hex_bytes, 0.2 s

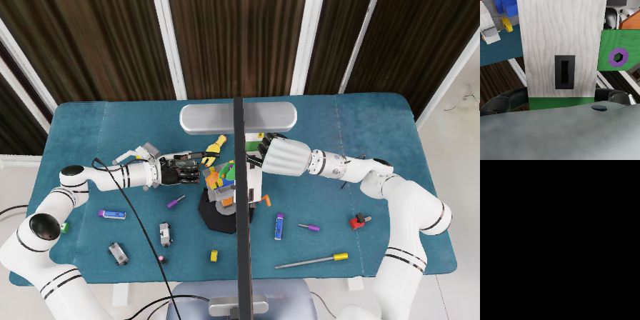R 21 793 478, -71 54 45, -70 -59 -41, 66, tips -13 87 133, -25 140 150, -24 69 86, -40 74 74, -55 78 62. L -90 835 472, 80 -58 -15, 55 62 56, 85, tips -10 75 139, 1 149 151, 10 72 83, 28 75 80, 45 79 71. Camera 1238, -1 87 49, 100 1 0

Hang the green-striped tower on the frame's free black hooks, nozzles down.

8268BD8567757F773BD4D80080080080080080080080080080080080080080080080681286B82B8E9835203800800800800800800800800800800800800800800800
